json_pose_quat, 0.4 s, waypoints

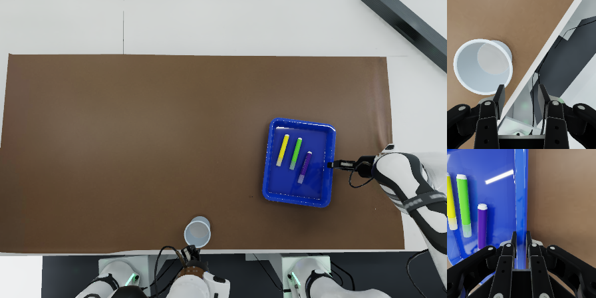R 459 -465 53, 6 43 -90, -13 -89 -43, 16. L 166 35 158, -3 -3 -100, -86 -51 4, 44. Camera 442 -23 870, 10 -3 -99, -1 -100 3
{"right": {"position": [0.459, -0.465, 0.053], "rotation": [0.221, -0.973, 0.070, -0.014], "gripper": 0.016}, "left": {"position": [0.166, 0.035, 0.158], "rotation": [0.021, 0.869, -0.493, -0.003], "gripper": 0.044}}

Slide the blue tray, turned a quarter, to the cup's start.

{"right": {"position": [0.473, -0.488, 0.047], "rotation": [0.209, -0.974, 0.085, -0.017], "gripper": 0.000}, "left": {"position": [0.167, 0.032, 0.155], "rotation": [0.003, 0.874, -0.487, 0.000]}}
